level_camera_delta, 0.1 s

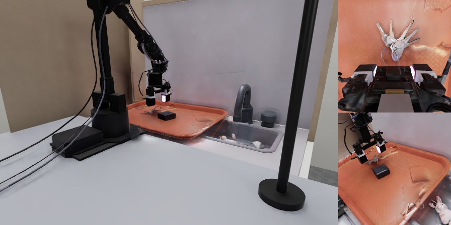R -41 196 807, 2 100 -1, 67 0 74, 48. Camera 257, 0 29 96, 100 1 0

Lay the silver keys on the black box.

R497498509501497500499
